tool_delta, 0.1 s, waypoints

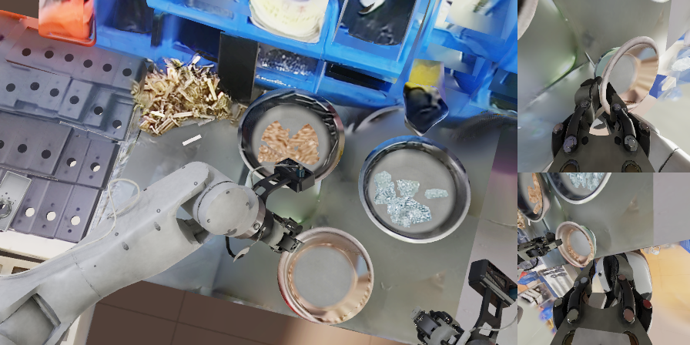R 255 866 41, -14 88 44, 77 38 -51, 29. L 65 959 174, 56 82 -13, 62 -51 -59, 6. Camera 1021, 0 95 30, 100 0 0

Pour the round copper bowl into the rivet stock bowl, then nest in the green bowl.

R500500500500500500501 L497496505501500502494
